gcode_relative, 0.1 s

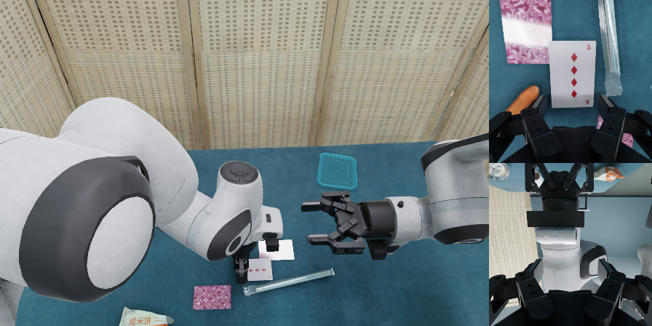R 458 -110 224, -7 100 0, -100 -7 0, 68. L 470 30 25, 0 1 -100, -100 -8 0, 64. Camera 17 1 835, 70 3 -71, 3 -100 -1

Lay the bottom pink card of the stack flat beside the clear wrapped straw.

T2 G91 G1 X-0.2 Y0.2 Z-2.9 A0.0 B0.0 C0.0 S64.0
